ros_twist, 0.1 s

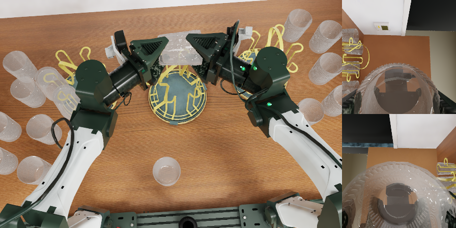R 375 -26 337, 57 82 0, 1 0 -100, 78. L 374 37 337, 58 -81 1, 0 1 100, 68. Camera 15 32 903, 34 0 -94, -6 -100 -2

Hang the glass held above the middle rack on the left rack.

right_twist: {linear: {x: 0.000, y: 0.000, z: 0.000}, angular: {x: 0.00, y: 0.00, z: 0.00}}
right_gripper: {position: 0.093}
left_twist: {linear: {x: 0.000, y: 0.000, z: 0.000}, angular: {x: 0.00, y: 0.00, z: 0.00}}
left_gripper: {position: 0.027}
